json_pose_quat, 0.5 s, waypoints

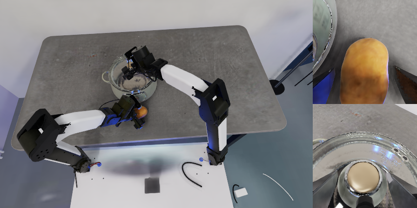R 420 69 180, 58 51 -64, 66 -75 0, 65. L 241 50 30, 42 -41 -81, -82 -56 -14, 77. Camera -148 -31 867, 46 -1 -89, -5 -100 -1
{"right": {"position": [0.420, 0.069, 0.180], "rotation": [0.151, -0.847, -0.316, -0.399], "gripper": 0.065}, "left": {"position": [0.241, 0.050, 0.030], "rotation": [0.079, 0.831, -0.464, 0.297], "gripper": 0.077}}

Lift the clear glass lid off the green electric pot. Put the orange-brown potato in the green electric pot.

{"right": {"position": [0.421, 0.069, 0.180], "rotation": [0.151, -0.847, -0.317, -0.399], "gripper": 0.000}, "left": {"position": [0.241, 0.051, 0.030], "rotation": [0.080, 0.830, -0.465, 0.299], "gripper": 0.015}}
